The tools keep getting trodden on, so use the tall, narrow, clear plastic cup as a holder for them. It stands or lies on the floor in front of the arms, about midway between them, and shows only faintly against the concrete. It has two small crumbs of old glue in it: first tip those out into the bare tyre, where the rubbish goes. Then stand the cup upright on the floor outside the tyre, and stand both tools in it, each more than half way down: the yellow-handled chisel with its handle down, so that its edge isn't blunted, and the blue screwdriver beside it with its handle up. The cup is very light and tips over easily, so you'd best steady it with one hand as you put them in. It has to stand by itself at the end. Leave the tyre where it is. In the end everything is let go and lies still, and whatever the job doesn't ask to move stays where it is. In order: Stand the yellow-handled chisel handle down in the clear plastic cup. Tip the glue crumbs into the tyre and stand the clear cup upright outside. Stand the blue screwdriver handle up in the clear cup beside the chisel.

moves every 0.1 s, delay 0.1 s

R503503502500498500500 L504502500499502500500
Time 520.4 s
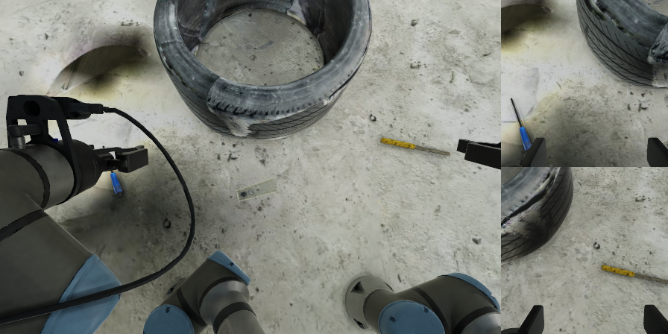C577 R607609286497587549600502503088 L443614284501590545600499499088

R507506503500496500500 L509505499497504500500
R516514507501490500500 L521512499494510500500
R522520510501486500500 L530517498491513501500
R533532515502479500460 L543527498487519502490
R537540517502476500460 L550533497485522504490
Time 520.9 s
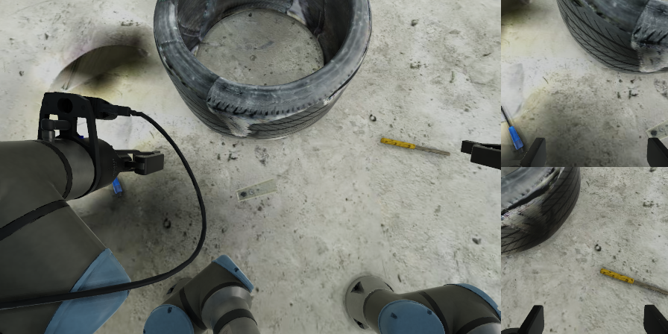C577 R613615289490586549599502516087 L451619284506593536599499486088

R542549518502473500460 L555540497484525505491
R542551518502473500469 L555543496484526506500
R542554518502473501485 L554547496485526507500
R540555518502474501493 L553547496485525508500
R538557518501474501500 L552550496486524509500
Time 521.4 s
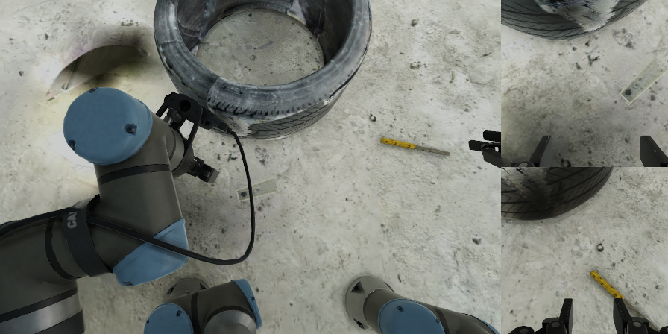C577 R632637297470585544583501555040 L475638282506599510586500449078

R538557518502475501500 L551551496487524510500
R537559517502475501500 L549553497489524511500
R536560516502476501500 L548554497489524512500
R533562515501476501500 L546557497490523513500
R532563515501477501500 L545558496491523513500
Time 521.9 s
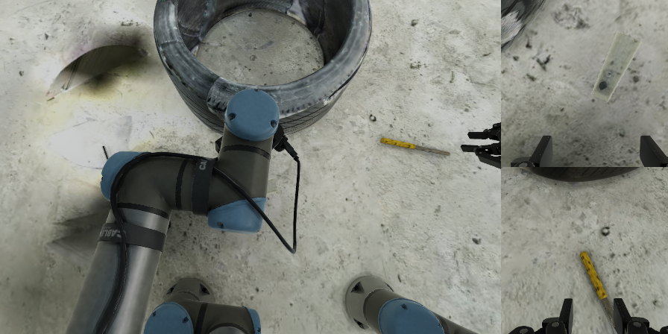C577 R650667305453583529552500585040 L500664280486598489558500419078

R528564514501479502500 L541559497493521512500
R526563514501480501500 L538561497494521512500
R518555510500484501500 L528555497496516510500
R513547508500487500500 L520548497497513509500
R506532504500493501500 L510533498498507505500
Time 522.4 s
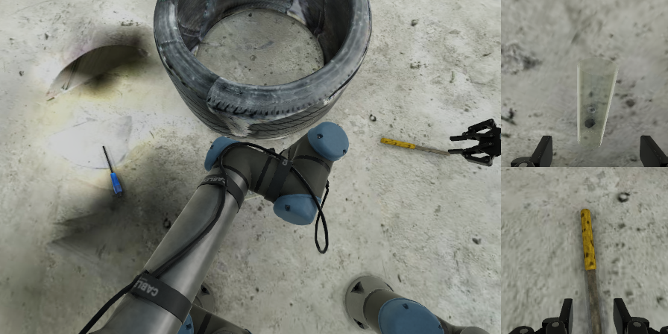C577 R660691310445582515527500596040 L514688279467594488534500406078

R503522503501496501500 L505523499498505503500
R501509501 L501510499
R500504501 L500504499
hold
hold
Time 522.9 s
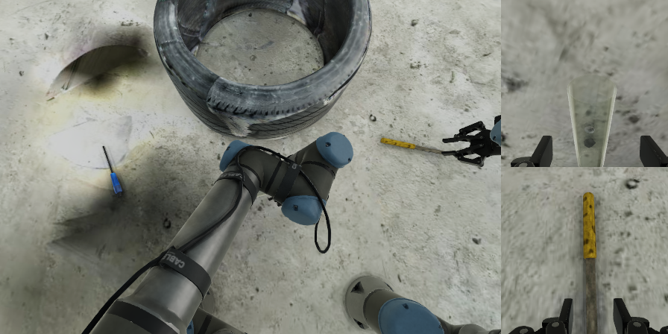C577 R661699311444582513522500597040 L516695279463592488529500404078

hold
R499504500 L498504500
R497507501 L496508499
R494514502 L492518499
R492519502 L489525498
R493521502 L489528499
R494519501 L492525499501500500500
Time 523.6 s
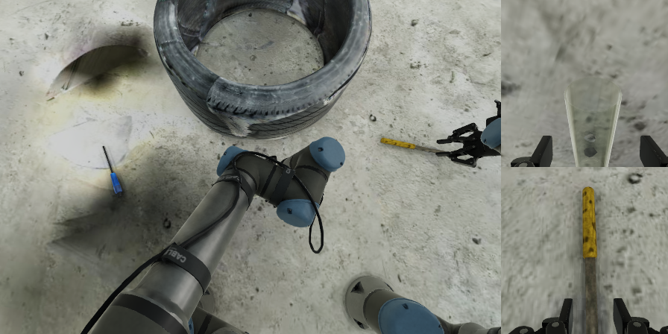C577 R659704312444582513522500597040 L513702278463592489529500404078

R496514501 L495519499
R496511501 L496514499
R498506501499500499460 L498507500499500500460
R499503501499500499460 L498504500499500500460
R500501500499500499461 L499501500500500500460
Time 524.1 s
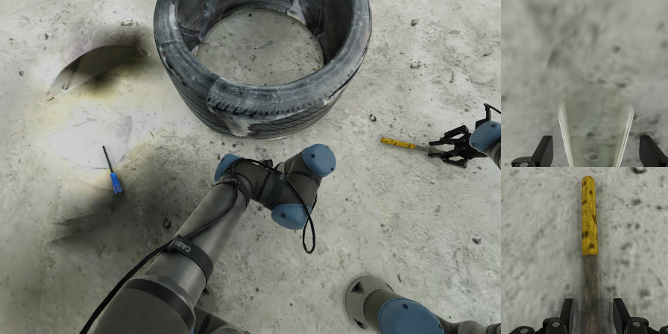C577 R657709312444582513522500597031 L511709277463592489528500404069

R500500500500500500477 L500501501500500500460
R500500500500500500487 L500501501500500500460
R500500500500500500488 L500500501500500500460
R500500500500500500488 L500500501500500500460
hold
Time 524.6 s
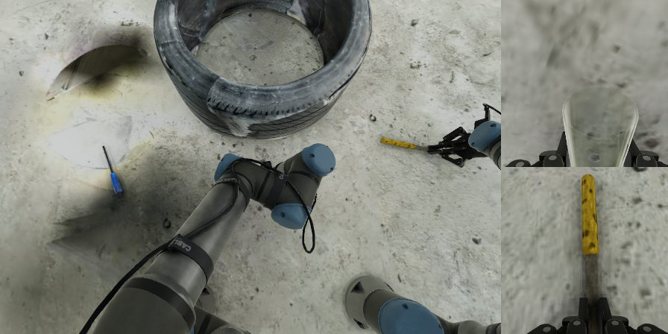C577 R657709312444582512523501597013 L511709277463592489528500404046

R500494500 L500495501
R500488500500501499490 L500489501501500498490
R499471500500505497490 L500472501501500496490
R497460501499508495490 L500460502502500495490
R492445500497515491490 L499442504502501494490
R488438499496520488490 L499432507502502493490
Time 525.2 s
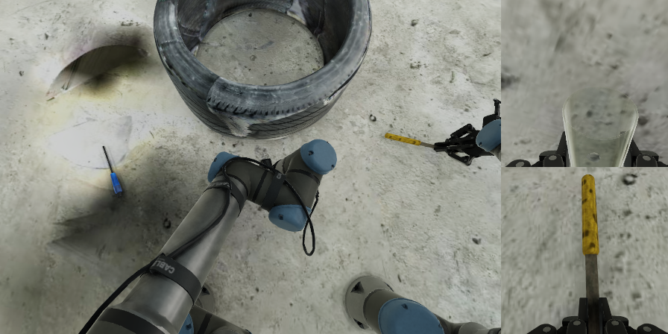C577 R657699312449584515530501596013 L511698277467594490528500404046

R484436498493526484490 L498423511502503492490
R481439497492528483490 L498422514502503493490
R478445497489531484490 L496421518502503493490
R477449496488531485490 L496422521502503494490
R475454496485532486490 L494424527501504494490
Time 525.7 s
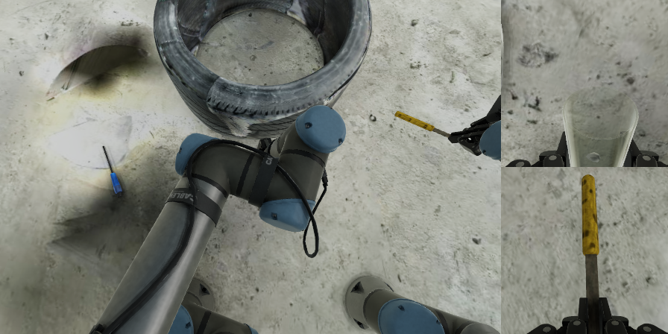C577 R648672311478596519566501575013 L510664283477597494523500403046

R474456496484531486490 L493426531501505495490
R473459495483532489490 L490430538501506496490
R472461495483532490490 L489434543501506497490
R471464494481533493490 L487442552500506498490
R469467494480532494490 L486448558500506498490
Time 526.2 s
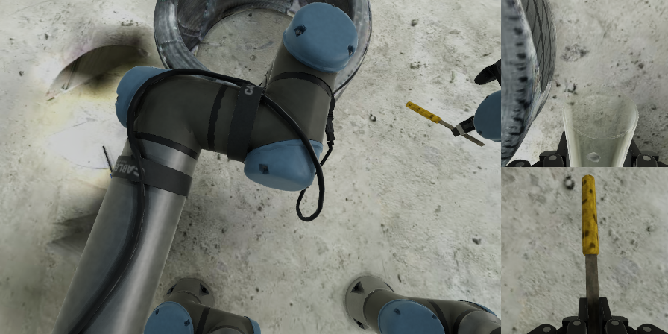C577 R636654308501600496595501533013 L506632299483599498514500401046

R468469494479532497490 L484459566500507499490
R466470494480532498490 L482466570500507500490
R465473494480533501490 L481478575500507503490
R463475493480533503490 L480486577500507504490
R461477493480533506490 L480498578500507507490
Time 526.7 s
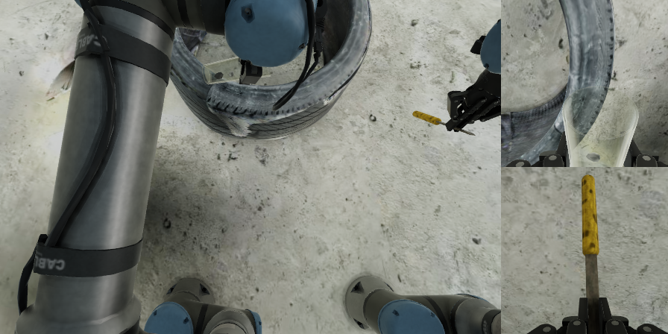C577 R621640305493593465598500481013 L499615330482598500503500400046

R460478493480533507490 L479504578500507508490
R458481493482533510490 L479516575500507512490
R456482493483532511490 L479522574500507514490
R453486491484532513490 L481535567501507520490
R451489491485532514490 L484540563502506523490
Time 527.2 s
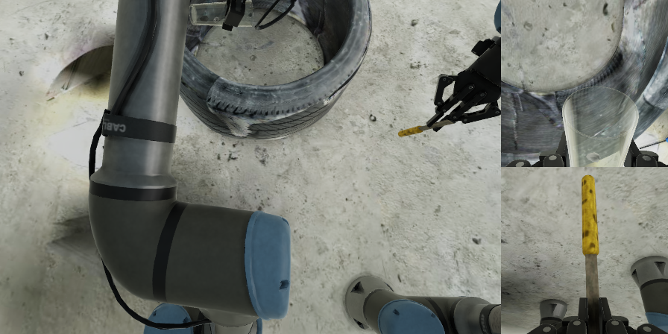C577 R602631302458577451576500435013 L490620364465594503492500400046

R447494489488531515490 L487549550503505529490
R444495488490530516490 L488551543504504531490
R448501487493524514490 L492552528505503534490
R454504488495519511490 L493550521505502534490
R468505492497511506490 L497541511505501531490
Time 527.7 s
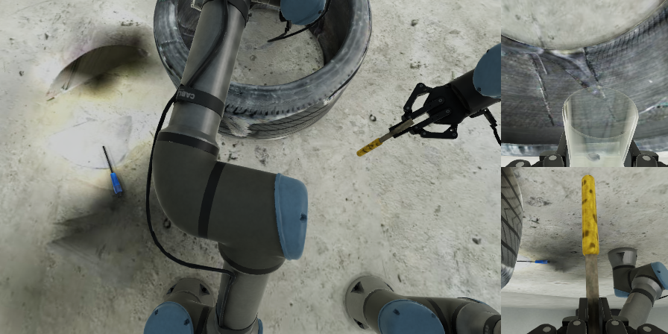C577 R578630297423555467540500408013 L484641384427567511485500401046

R478504494498507504490 L498534507504501526490
R490501498 L499522503503501517490
R496500498 L499516501501500512490
L500507500500500505490
L501504500
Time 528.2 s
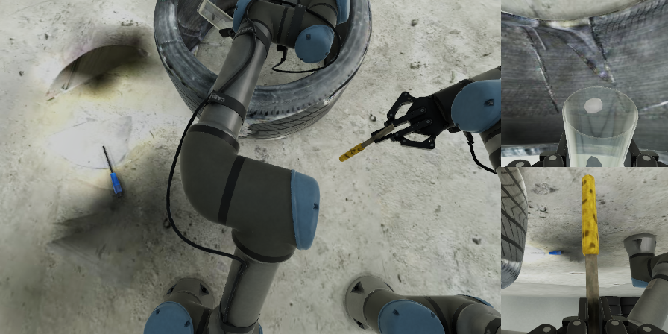C577 R571632295418550472532499405013 L483653386410540515484500401046

hold
hold
hold
hold
hold
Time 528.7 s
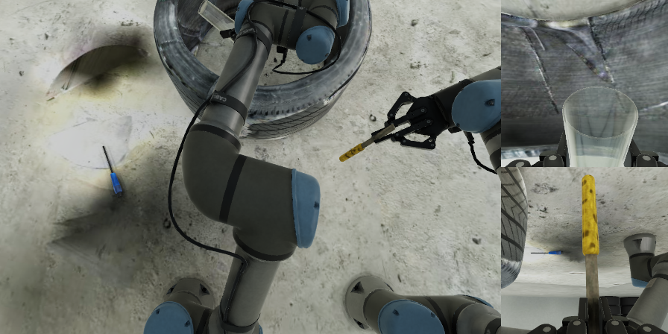C577 R571631295418550472532499405013 L484654386409539515483499401046

hold
hold
hold
hold
hold
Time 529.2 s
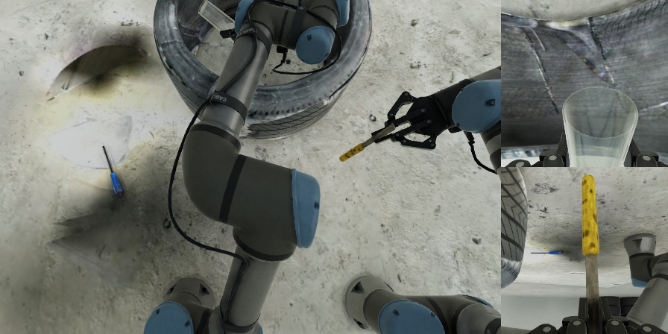C577 R571631295418550472532499405013 L484654386409539515483500401046

hold
L500495499500500498490
L501491498500500496490
L502477493499499489490
L502468490498499485490
L504453482496498478490
L506447477496498474490
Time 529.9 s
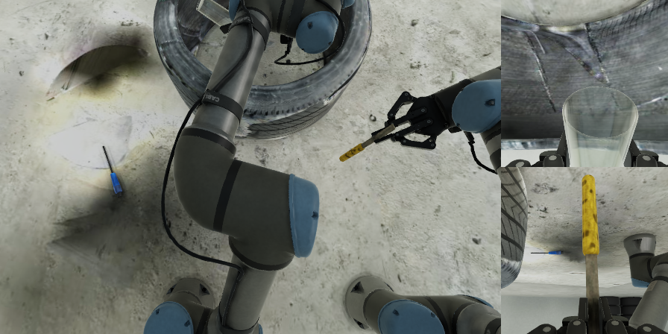C577 R571631295418550472532499405013 L485645384416552513484500401046

L509444467496497470490
L511447461496497469490
L515456451496496470490
L517462445497496470490
L519475438497496470490
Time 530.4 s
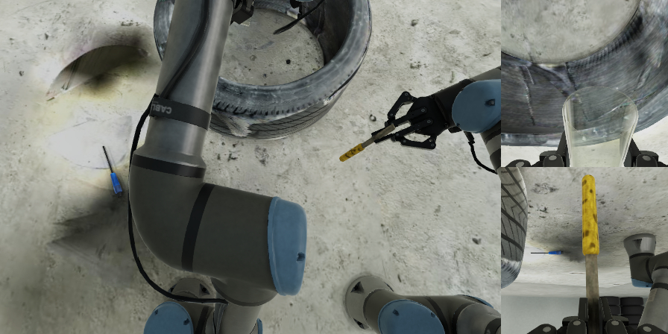C577 R571631295418550472532499405013 L491622367448585506489500401046

L520482435497496470490
L522492433498496471490
L523496433499496471490
L524504433499497471490
L524508434499497470490
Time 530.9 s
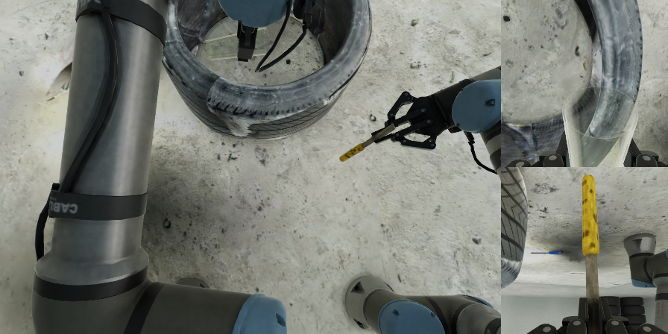C577 R571631295418550472532499405013 L501616336493600501496500400046

L525517436499497471490
L525521437499497470490
L526530441500498470490
L525534444500498470490
L525544451500499471490
